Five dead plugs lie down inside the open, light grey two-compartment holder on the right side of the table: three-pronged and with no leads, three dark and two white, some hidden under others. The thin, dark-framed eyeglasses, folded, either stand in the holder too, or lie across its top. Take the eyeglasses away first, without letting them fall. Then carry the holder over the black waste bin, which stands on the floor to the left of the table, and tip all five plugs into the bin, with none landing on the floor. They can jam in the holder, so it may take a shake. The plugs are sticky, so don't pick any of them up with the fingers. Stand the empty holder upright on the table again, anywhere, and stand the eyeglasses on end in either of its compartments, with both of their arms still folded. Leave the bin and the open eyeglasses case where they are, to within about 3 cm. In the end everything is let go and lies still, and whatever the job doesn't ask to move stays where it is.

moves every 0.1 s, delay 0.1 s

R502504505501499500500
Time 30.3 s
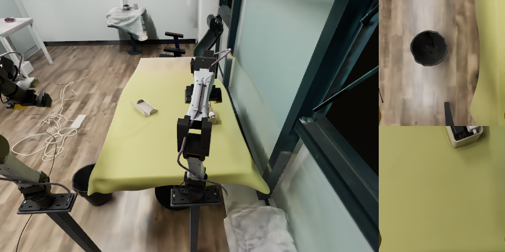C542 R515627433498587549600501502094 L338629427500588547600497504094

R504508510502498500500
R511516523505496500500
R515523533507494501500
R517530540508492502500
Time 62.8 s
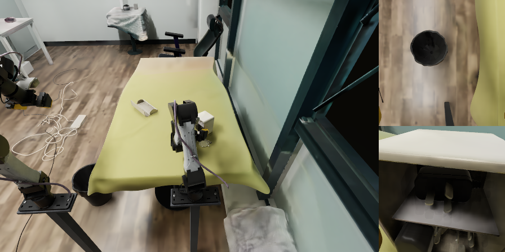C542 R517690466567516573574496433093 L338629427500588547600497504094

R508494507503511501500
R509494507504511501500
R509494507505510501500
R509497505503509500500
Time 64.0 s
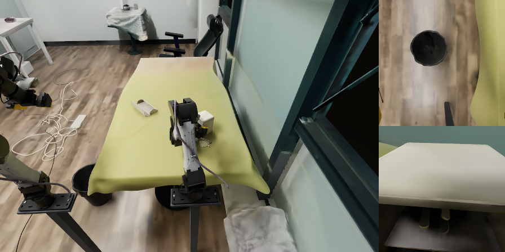C542 R519689469575515564565498424087 L338629427500588547600497504094

R502500500
hold
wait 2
R502499500499500502490
R503498501497500503490
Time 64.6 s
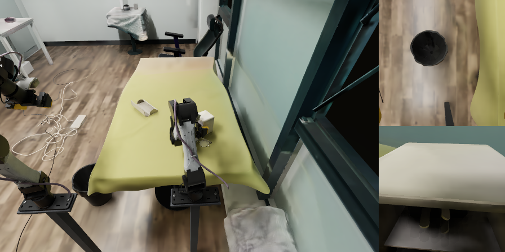C542 R520689469576514563564498423087 L338629427500588547600497504094

R505495503494500508490
R507492505492499513490
R509489506491498518490
R510489507491498522490
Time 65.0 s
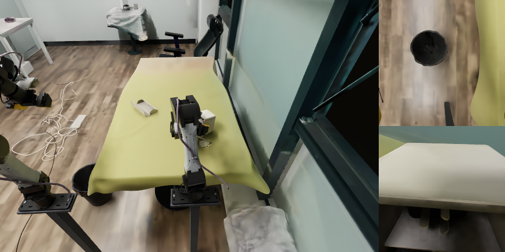C542 R522687470576529558562495422087 L338629427500588547600497504094

R510488510490498526490
R509487513490498529490
R505485512489498531490
R499482511489498533490
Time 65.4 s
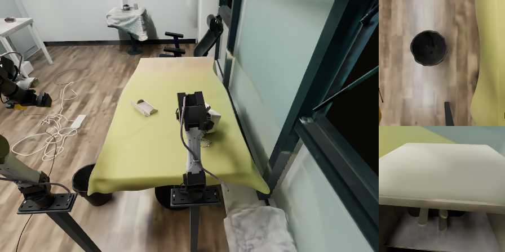C542 R529685472567558547561494421087 L338629427500588547600497504094

R491476508489498534490
R484470508490498535490
R474468511493499534490
R469471510494500532490
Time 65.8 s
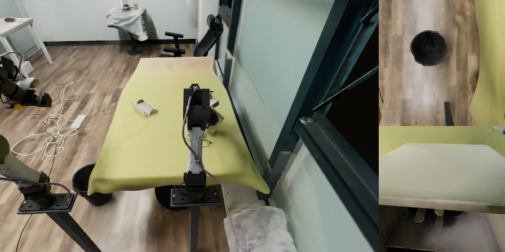C542 R529679470545585529559496419087 L338629427500588547600497504094

R454481501494501528490
R443485495496504525490
R435486491497506523490
R429485490497506522490
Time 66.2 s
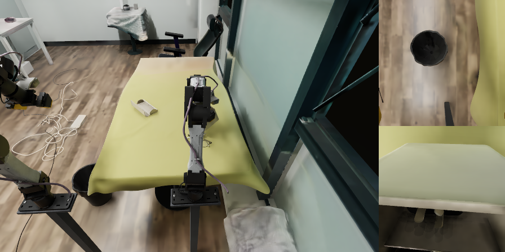C542 R520675468526595518555500416087 L338629427500588547600497504094

R427487488497506521490
R427489486497507520490
R425493482497507517490
R423496480496506516490
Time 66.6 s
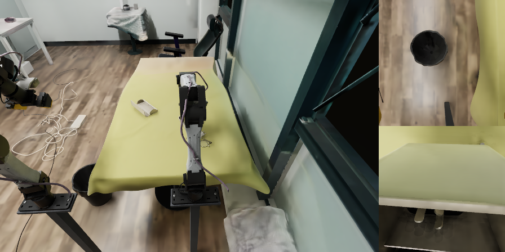C542 R501673463511599511548504413087 L338629427500588547600497504094

R421498477496505514490 L508505501502503499500
R421501474496505513490 L516510502504506497500
R422503472496505512490 L536524503509514493500
R423507468494505512490 L554532503514521490500
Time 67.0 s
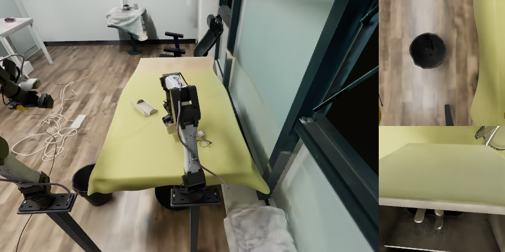C542 R477674458500600509544508411087 L340632428502587550600497501094

R427512469493505511490 L568539501516527487500
R432516468493505510490 L574542500516529486500
R449525473493504508490 L575545500515531485500
R464532477494503506490 L575547498514531485500
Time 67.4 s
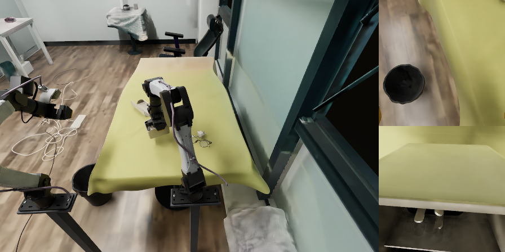C542 R456678452492599507540510409087 L359644432525572565596491473094

R480536481494501504490 L574547497513531485500
R490538484495500502490 L574547494513531486500
R493527485495499502490 L573548493512530486500
R494516486496498502490 L572553493510530487500
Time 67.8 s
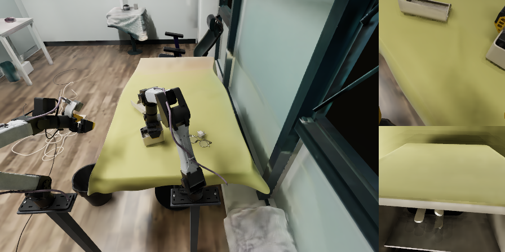C542 R450689450490599506536509407087 L383657436556549567580492440094

R493506487497497502490 L568558492506529488500
R493503488498497503490 L564558490505528490500
R493503488498497503514 L556554491503525492500
R493503488498497503508 L549551491502522493500
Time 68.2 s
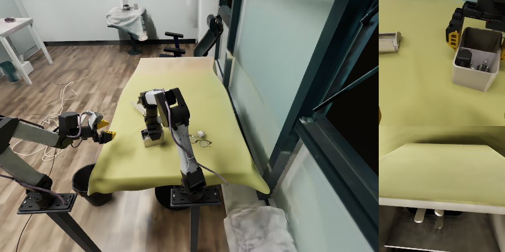C542 R451692450490599505535508407087 L408674439581527552554498416094

R493497488497497503506 L539544494501518495500
R495491486497497502500 L534537499500514496500
R498478489498497502500 L529523504502511496500
R500466492499497502500 L525517505503509496500
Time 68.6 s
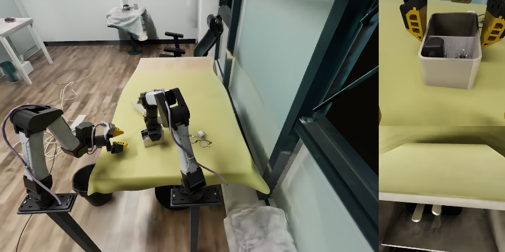C542 R451692449490599504535507407093 L418688438589523541542499409094

R502453497500497503500 L518512502501507497500
R501443505503497505500 L513509500500506498500
R501446508505497506500 L509503499500504498500
R501453508506497506500 L506500499500503498500
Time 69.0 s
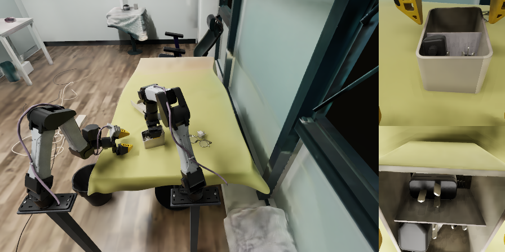C542 R453682449492600500535502406093 L423692440591520536537501407094

R500467503504496505500 L505500498499503499500
R498476500503496504500 L505501498
R497480499503496504500 L505500499
R496481499503497504500 L504500499
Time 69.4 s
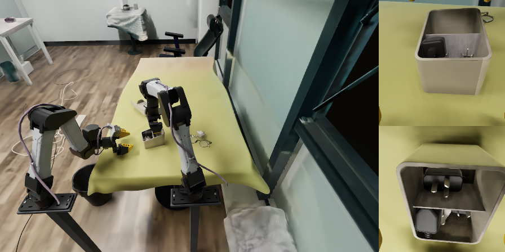C542 R454678450491600501535504406093 L423692440591519536536501407094

R497482498503497504500 L503501498
R497482498503497504500 L502502498
R497483499503497504500 L501502499
R497488500502498503500
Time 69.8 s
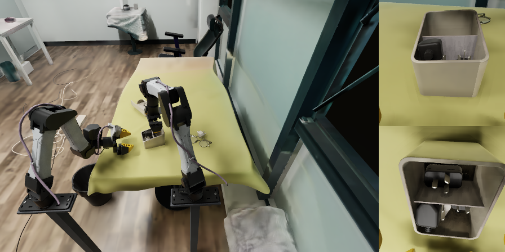C542 R453676449490599502536505407093 L424692439592519534535500406094

R498494500
hold
R501502499
hold
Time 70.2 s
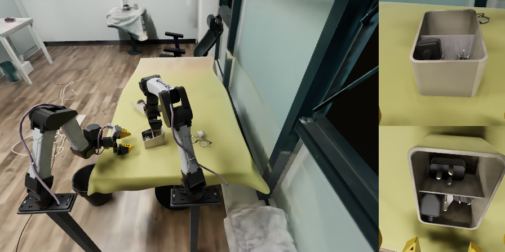C542 R453673449487599503538508408093 L424692439592519534534499406094

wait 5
R500502499
R501502499
R501501499
R501501499
hold
hold
hold
hold
R508501500500497499500 L504502502
R515501502500495498500 L509504503500501500500
R534501504501488496500 L517508506500502500500
R549500507502482495500 L523510507500504500500
R561500509503477494500 L524509507
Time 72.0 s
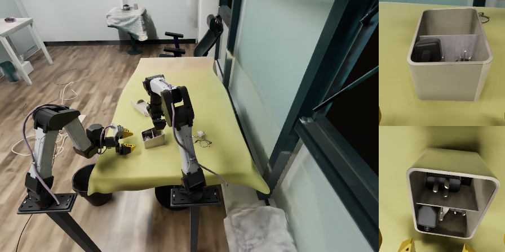C542 R459674451489599502542506409093 L428694441593519532532500405094

R565501510503473493500 L522506507
R564505509503471492500 L517502506
R562509509503470492500 L512501506
R560513508503471492500 L506501504
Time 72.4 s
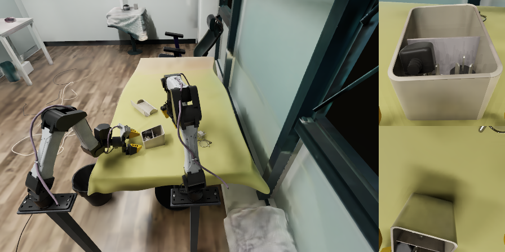C542 R480675454492600501559505419093 L435696442594519528529500404094

R558515509503472492500 L502501503
R555517510503473492500 L501501502
R553518510503474493500 L501501502
R547519508502477493500 L504501503
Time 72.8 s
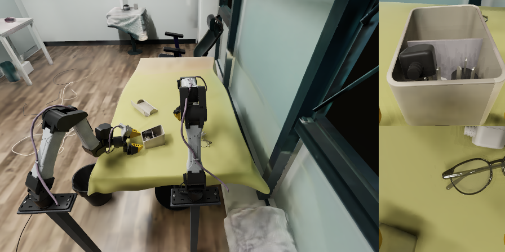C542 R502680457497600503577504437093 L436696443594519529529500404094

R541520506501479493500 L508501504
R528518504499483494500 L514501505
R519516502498487495500 L519500506
R511514502498491497500 L521500507
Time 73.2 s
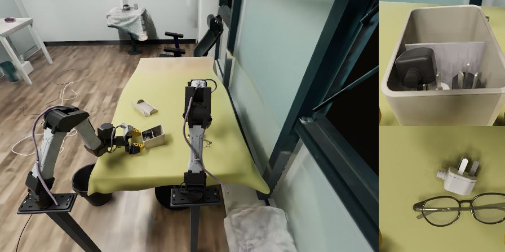C542 R512682458500600506586503448093 L439696444594519529529499404094

R506514501497494497500 L521500507
R504514501497497498500 L516500506
R503514501497498498500 L511501505
R503514501497499498500 L505500504
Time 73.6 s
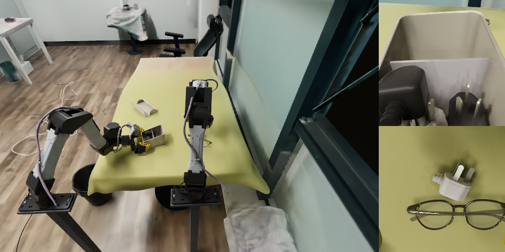C542 R513682458501600506588502453093 L446696445594519528528499404094

R503514501497499498500 L502501503
R502512500497499498500 L501501502
R502508499
R501503500 L501500501500499500466
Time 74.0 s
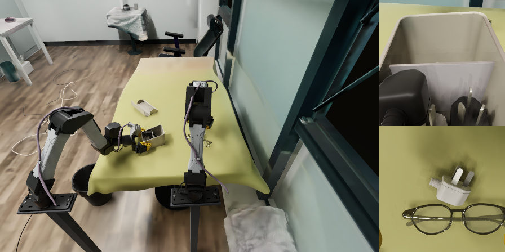C542 R514685458502600503589499454093 L447696446594519529529499404094

L501500501500500500466
L500500501500500500475
L500500501500500500476
L500500501500500500476
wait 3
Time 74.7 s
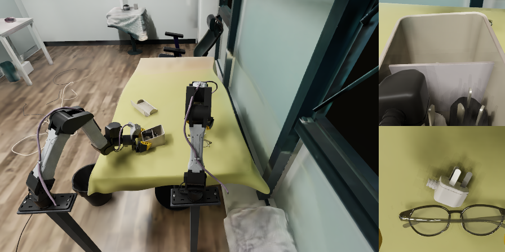C542 R514686458503600503589499454093 L447696446594519529529499404086

hold
R499502502500505501500 L498493500
R499505504499509502500 L497486500
R499511508496519504500 L489469500
R499513513495528506500 L482452500501499500490
R499514515495532508500 L464447502503497498490
R499513514496534508500 L449444507507496496490
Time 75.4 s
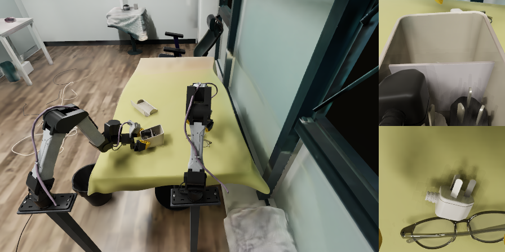C542 R514692460502600497581497441093 L444693445592525529531495405086

R498513511498526507500 L432455511507496496490
R497514508499519506500 L422468509507496498490
R496515505500512504500 L417478506506497499490
R497517505501508504500 L419480502507499499490
